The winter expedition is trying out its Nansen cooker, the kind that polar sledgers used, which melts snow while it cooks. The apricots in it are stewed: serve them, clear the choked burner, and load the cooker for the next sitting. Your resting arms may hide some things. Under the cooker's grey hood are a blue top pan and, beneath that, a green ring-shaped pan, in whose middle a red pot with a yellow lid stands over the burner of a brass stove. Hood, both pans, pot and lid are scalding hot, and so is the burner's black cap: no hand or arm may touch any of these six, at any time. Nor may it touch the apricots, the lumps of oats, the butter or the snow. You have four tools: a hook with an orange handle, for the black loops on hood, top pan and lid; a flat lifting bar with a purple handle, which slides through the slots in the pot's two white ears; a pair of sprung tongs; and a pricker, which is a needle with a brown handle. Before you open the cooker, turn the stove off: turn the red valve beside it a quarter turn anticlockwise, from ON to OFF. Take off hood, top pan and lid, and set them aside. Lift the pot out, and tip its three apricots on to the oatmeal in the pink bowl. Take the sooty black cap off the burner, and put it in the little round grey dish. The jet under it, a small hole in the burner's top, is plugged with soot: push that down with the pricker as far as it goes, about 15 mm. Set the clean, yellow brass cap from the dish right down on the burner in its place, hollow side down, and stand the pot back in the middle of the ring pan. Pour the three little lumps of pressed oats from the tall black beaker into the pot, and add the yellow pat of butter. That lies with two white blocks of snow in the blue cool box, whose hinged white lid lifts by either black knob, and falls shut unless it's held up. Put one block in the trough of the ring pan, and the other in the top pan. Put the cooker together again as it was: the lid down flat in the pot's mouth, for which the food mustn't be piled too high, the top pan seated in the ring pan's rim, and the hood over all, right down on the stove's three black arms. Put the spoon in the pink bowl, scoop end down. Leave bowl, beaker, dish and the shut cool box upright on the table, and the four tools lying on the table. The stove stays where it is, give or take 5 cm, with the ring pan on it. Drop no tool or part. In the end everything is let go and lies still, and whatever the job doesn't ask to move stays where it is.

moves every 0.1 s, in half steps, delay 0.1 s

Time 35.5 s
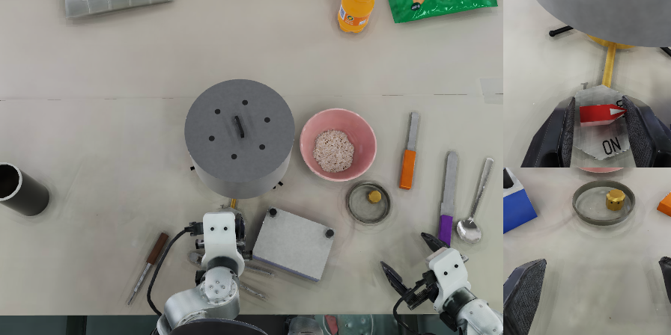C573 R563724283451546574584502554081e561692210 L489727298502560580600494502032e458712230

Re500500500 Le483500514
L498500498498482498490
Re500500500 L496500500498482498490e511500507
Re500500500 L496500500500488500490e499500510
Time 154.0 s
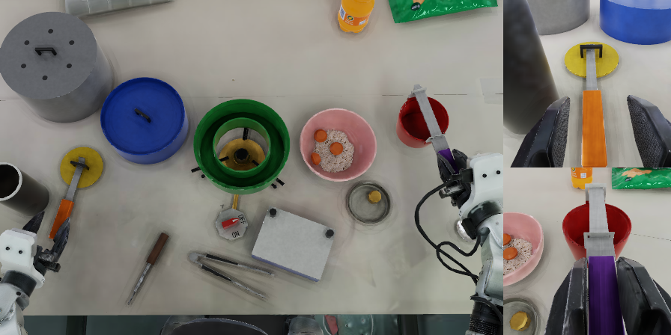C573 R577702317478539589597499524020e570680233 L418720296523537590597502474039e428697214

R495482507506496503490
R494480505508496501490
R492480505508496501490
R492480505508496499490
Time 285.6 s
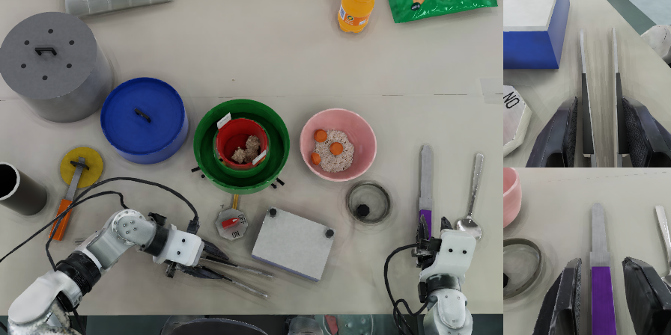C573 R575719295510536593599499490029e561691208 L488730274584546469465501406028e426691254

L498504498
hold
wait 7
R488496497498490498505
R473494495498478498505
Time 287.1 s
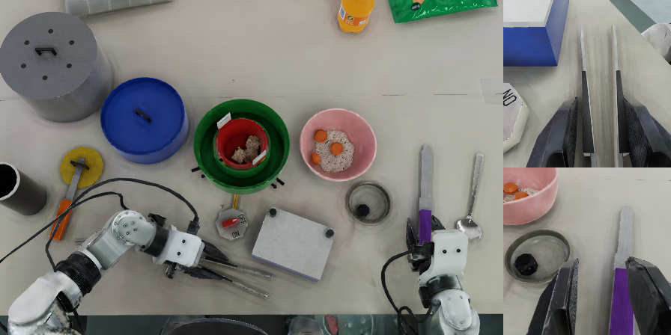C573 R568717294490538592599498511033e563688208 L488731274583546470465501406028e426691254

R453494489494456497500
R455494489494456497500
R455492489496456498500
R455494489496456498500
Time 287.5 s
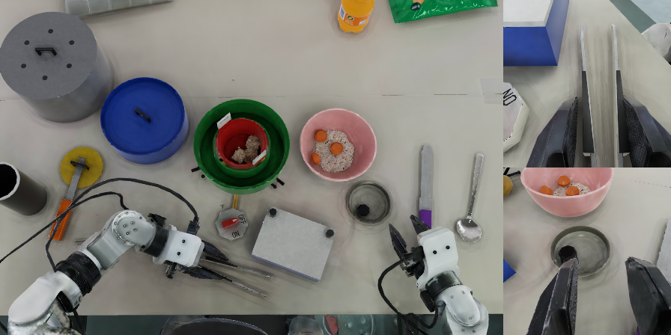C573 R560715293466540585592497538033e566684209 L488731274583546470465501406028e426691254

R455494489496456496500
R457494489496456496500
R456496487494458497500
R456496487494458497500
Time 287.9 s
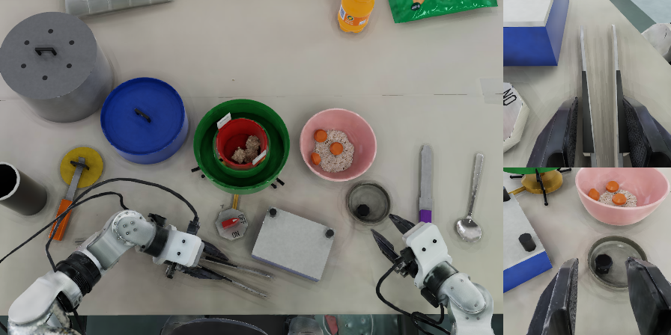C573 R551713291445542572578497562033e569682214 L488731274583546470465501406028e426691254

R456496487494456497500
R460496486494458497500
R477500488496474496500
R481502490496478496500
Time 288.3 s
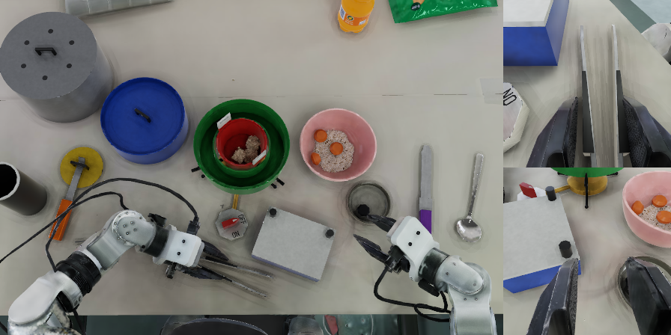C573 R543711290429545554560498580033e570681219 L488731274583546470465501406028e426691254

R479498492496478498500
R479496494498476498500
R485500494496482498500
R487500495498484498500
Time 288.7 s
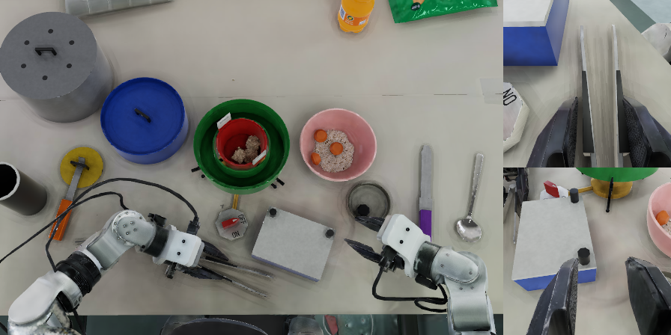C573 R539711288422546543548498588033e571681222 L488731274583546470465501406028e426691254

R487500495498486498500
R489498495498486496500
R487498495498484498500
R494498499498490498500
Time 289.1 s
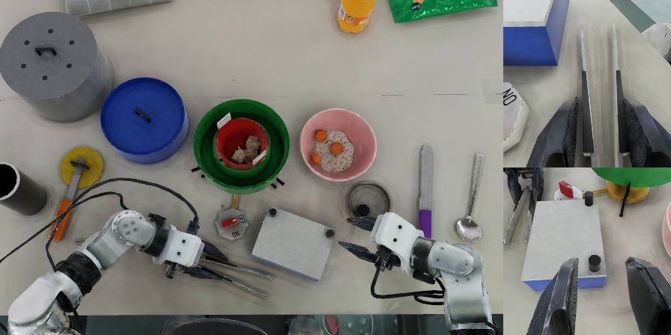C573 R536710287419547535539499592033e571681225 L488731274583546470465501406028e426691254

hold
hold
hold
hold
hold
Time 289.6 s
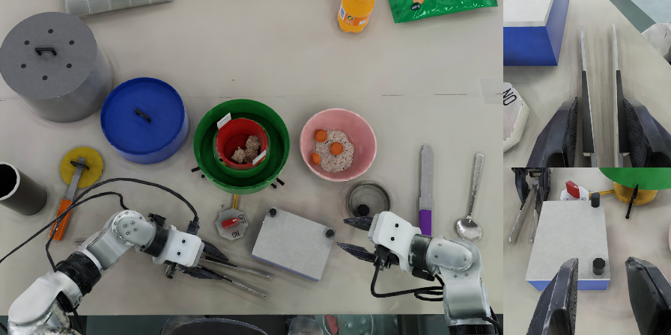C573 R535710287418547532536499593033e571681226 L488731274583546470465501406028e426691254

hold
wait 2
R488516503
R477532509
R473542511
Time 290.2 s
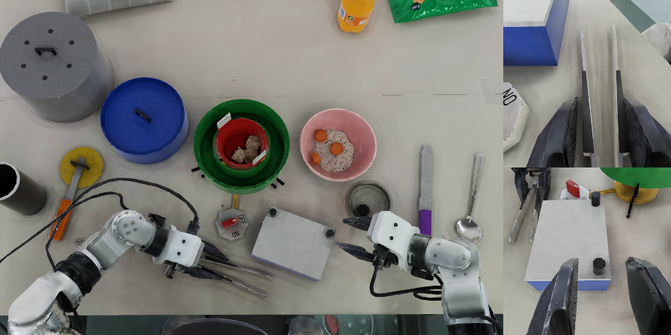C573 R534712288418548531536500593033e570681227 L488731274583546470465501406028e426691254

R475542509
R481536506
R482530504
R490518503
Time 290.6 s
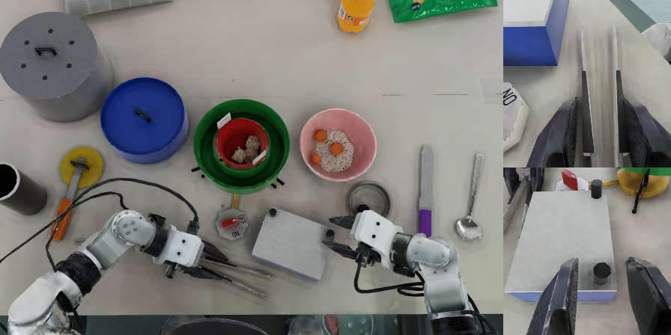C573 R530718289418548531536500593033e568686229 L488731274583546470465501406028e426691254

R494508501
R496500500500498502467
R494498501500498502467
R494498501500500502482
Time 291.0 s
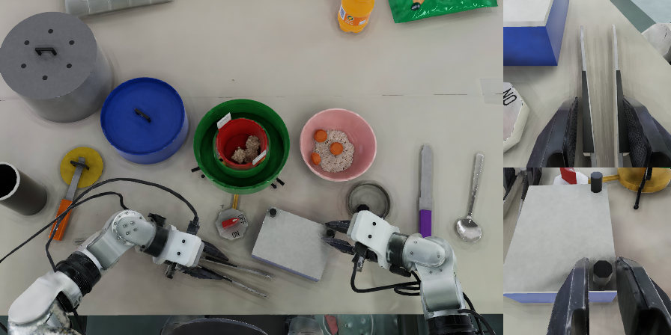C573 R530720289418548531536500593015e567687229 L488731274583546470465501406028e426691254

R496500500502500502489
R494498501500500502489
R496498500500498502489
R496492498512498497490
R496484496523500493490
R495476492535498488490
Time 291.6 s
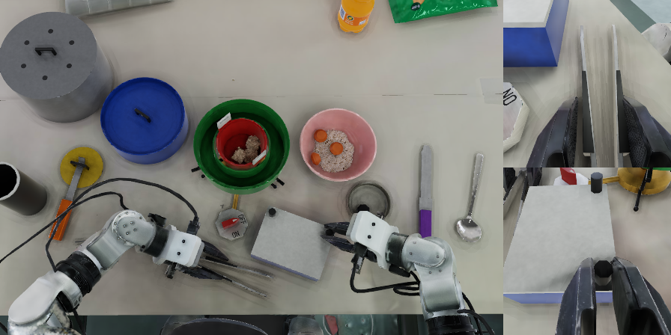C573 R529720289419548533536497593012e567687228 L488731274583546470465501406028e426691254

R495470492540498484490
R495468490544498481490
R495468488546498481490
R495470487546496481490
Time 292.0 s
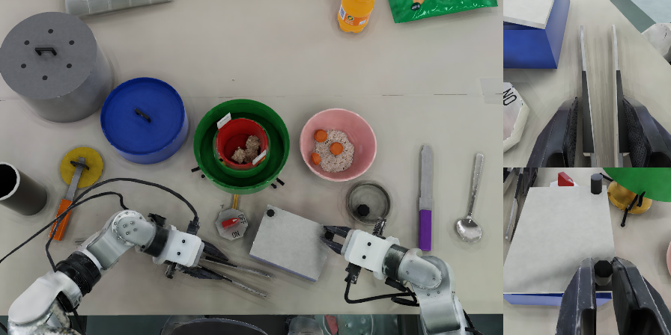C573 R529715288423545545536472589012e568685221 L488731274583546470465501406028e426691254

R494472485544496481490
R492474483544496481490
R492476481544498479490
R492478479544498479490
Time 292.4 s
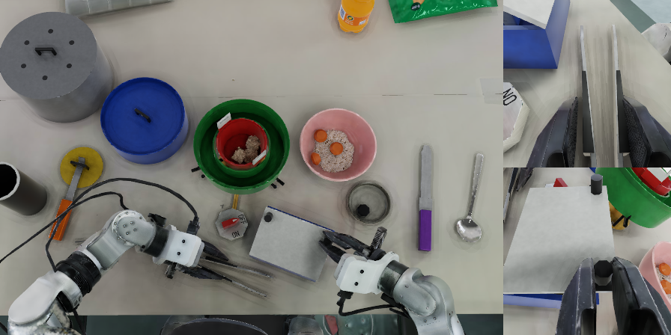C573 R527710285427539556531446578012e568685214 L488731274583546470465501406028e426691254

R492480479544498479490
R491484477544498479490
R491486475542498479490
R491488475542498479490
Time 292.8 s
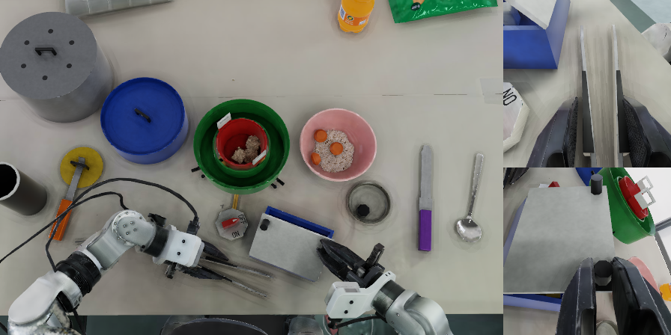C573 R526706282430530565524424561012e565685207 L488731274583546470465501406028e426691254

R491490475540498482490
R494496483527498487490e475514475
R496498484523500487490e476514478
R496502482521500488490
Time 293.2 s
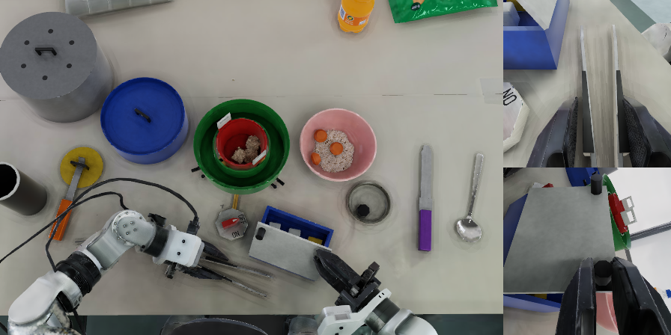C573 R524704278432521571517411542012e561687202 L488731274583546470465501406028e426691254

R496502480523500487490
R499502486517500490490
R499502486517500490490
R498504484517502490490
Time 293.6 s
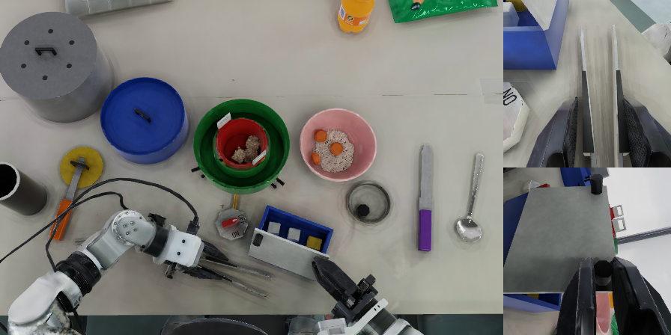C573 R523703276433515573512405530012e557689199 L488731274583546470465501406028e426691254

R498504484517502492490
R499504490510502495490
R502504496
R502504498
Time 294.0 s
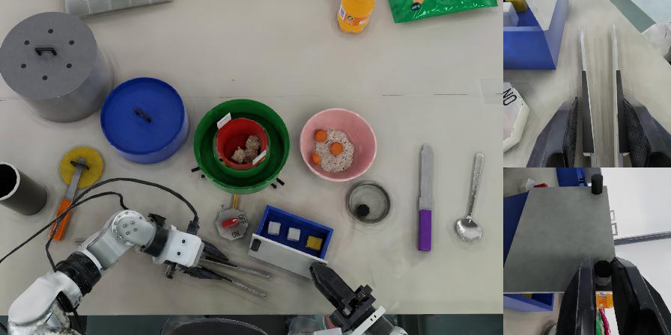C573 R523703274433510574508402520012e554690197 L488731274583546470465501406028e426691254

R504504498
R502504498
R502504498
R502504498
R502504498
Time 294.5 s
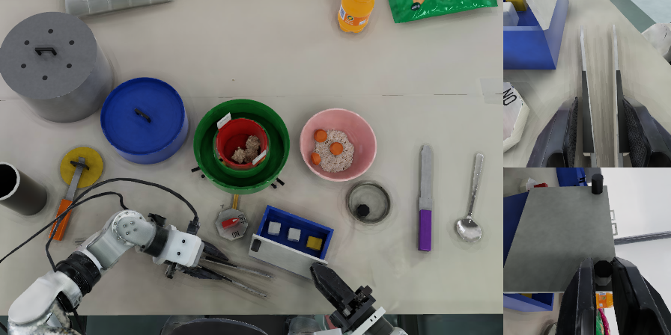C573 R523703274434510574508402520012e554690197 L488731274583546470465501406028e426691254

hold
hold
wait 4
L500466500
L502432498498500500500
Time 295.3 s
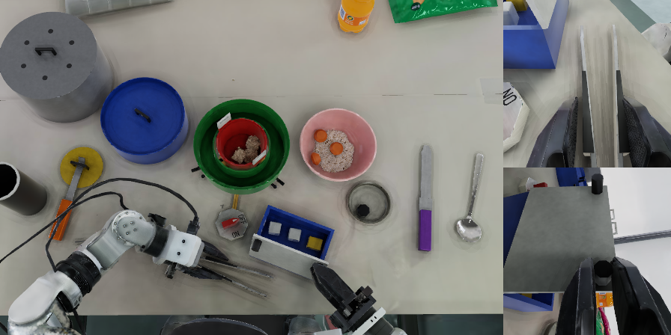C573 R523703274434510575508402520012e554690196 L487731274583547470465500406028e426690254

L509392493491502495500
L521372488485504492500
L531366489481506494500
L539364492481508496500
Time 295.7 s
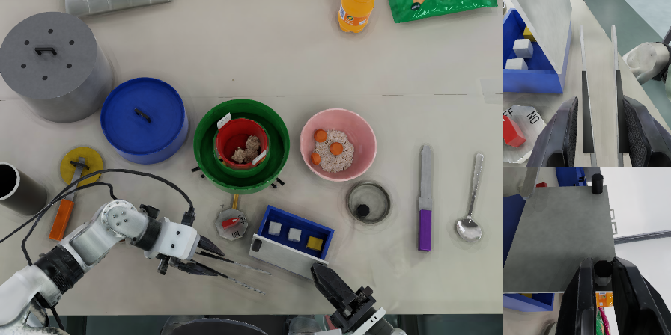C573 R523703274434510575508402520012e554690196 L487714274582547467465496406028e422681256

L557374504486510503500
L568386515491510511500
L572420518498506518500
L565452521501502524500
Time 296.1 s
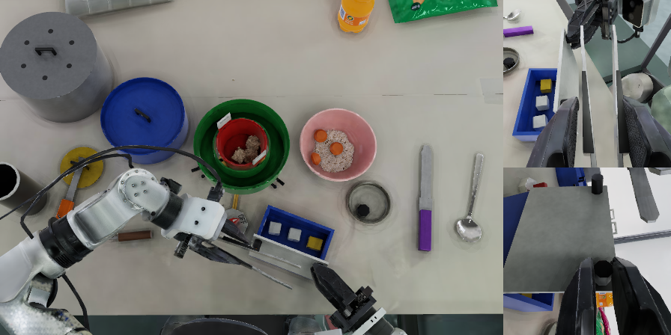C573 R523703274434510575508402520012e554690196 L498692276578549460458492409028e427673266

L561470528503500526500
L541482522502498518500
L545490523508498521500
L557492528515500527500
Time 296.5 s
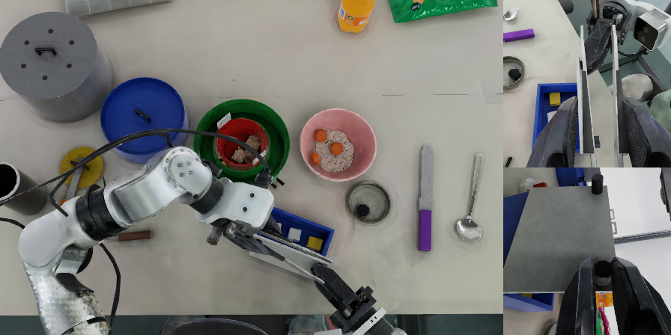C573 R523703274434510575508402520012e554690196 L508686278569560459457488410028e439666276

L553490524515500525500
L545502527515496529500
L551506525520496532500
L558510520524498538500
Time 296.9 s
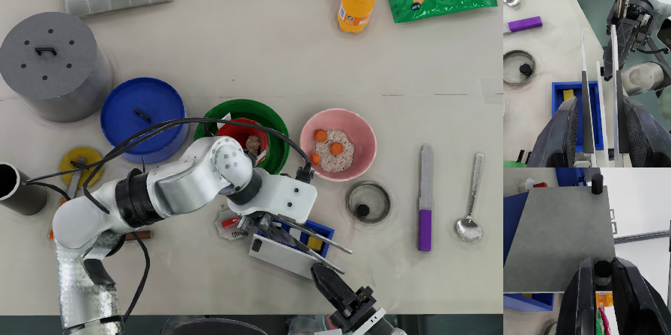C573 R523703274434510575508402520012e554690196 L518686281557574464457490410028e452659280

L549514523524494540500
L538518520526494539500
L530520517526492539500
L518522516526492537500
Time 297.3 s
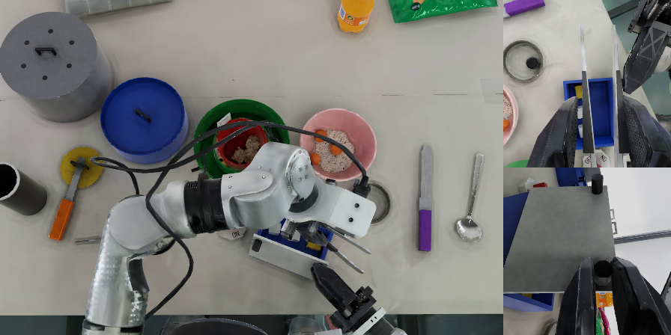C573 R523703274434510575508402520012e554690196 L527689281536590475457492410028e470651278

L510520515528492537500
L498520518528494539500
L488520519528496539500
L473518529526496537500
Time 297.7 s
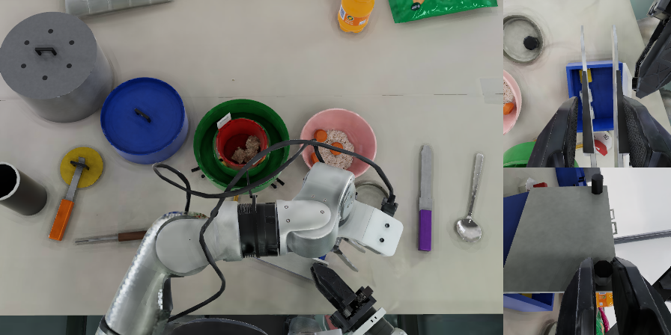C573 R523703274434510575508402520012e554690196 L529694281513599489459496409028e482648272

L465514532524498532500
L467510532521498526500
L473506527518500520500
L478502522514502515500
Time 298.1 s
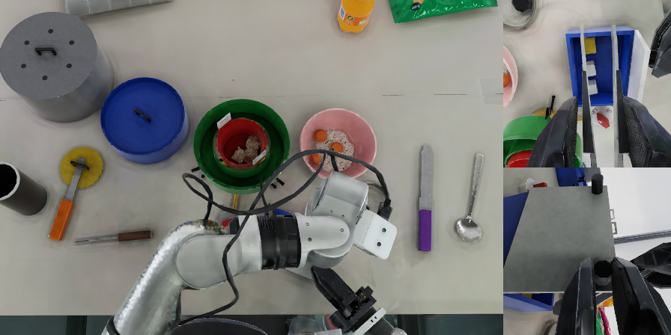C573 R523703274434510575508402520012e554690196 L524697284495600499460497408028e486647269

L482498522511502511500e503484490
L484498520511502509500e505482489
L486500516507500507500
L486502518507500507500
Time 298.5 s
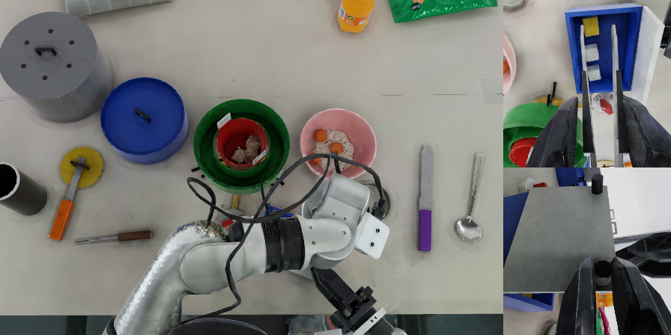C573 R523703274434510575508402520012e554690196 L521698286488599504458498409028e487646268

L488498517509500507500
L494496515507500505500
L497494512506500501500
L501492512506500499500
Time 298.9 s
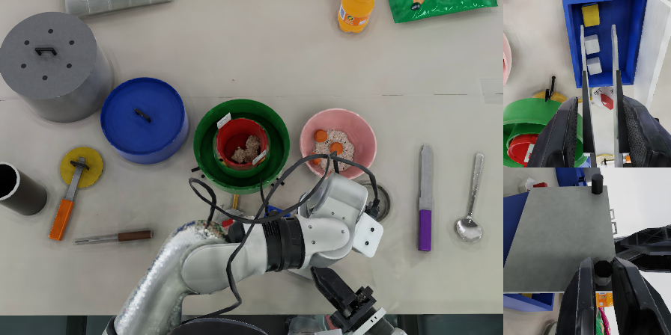C573 R523703274434510575508402520012e554690196 L519699287484599505457498410028e487646268

L499492512506498499500
L501492510506498499500
L501492510506498499500
L501492510
